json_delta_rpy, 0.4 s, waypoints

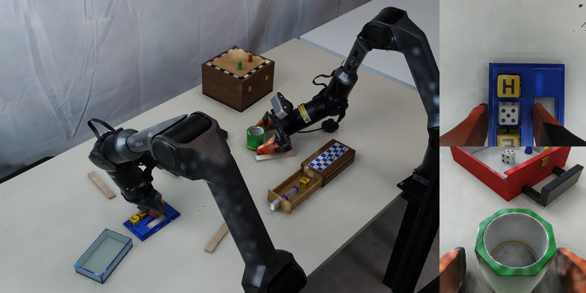R 402 -103 19, 52 69 -51, 80 -60 1, 70. L 402 258 27, 0 -34 -94, -100 -1 1, 34. Camera -301 715 870, 56 -54 -63, -70 -72 0

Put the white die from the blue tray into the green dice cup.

{"right": {"position": {"x": -0.3, "y": -0.1, "z": -0.2}}, "left": {"position": {"x": 0.0, "y": 0.0, "z": -0.2}, "rotation": {"roll": -0.1, "pitch": 0.0, "yaw": 0.1}, "grip": 0.07}}
